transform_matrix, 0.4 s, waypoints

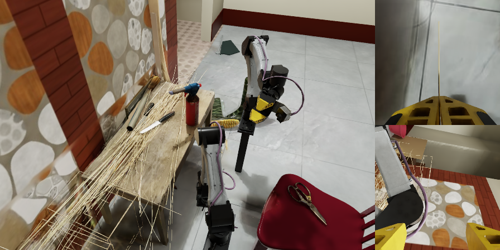R -32 4 731, 29 96 1, -19 4 98, 51. L 93 86 212, 1 -34 -94, -99 -16 4, 0. Camera -30 757 1324, 24 -70 -67, -95 -32 0
right matrix: -0.937 -0.189 0.293 -0.032 0.290 0.045 0.956 0.004 -0.194 0.981 0.013 0.731; gripper: 0.051
left matrix: 0.162 -0.987 0.013 0.093 -0.926 -0.157 -0.345 0.086 0.342 0.044 -0.939 0.212; gripper: 0.000

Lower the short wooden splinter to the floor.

right matrix: -0.929 -0.170 0.328 -0.025 0.332 0.002 0.943 0.002 -0.161 0.985 0.054 0.743; gripper: 0.052
left matrix: 0.159 -0.985 0.065 0.101 -0.899 -0.172 -0.403 0.070 0.408 0.005 -0.913 0.095
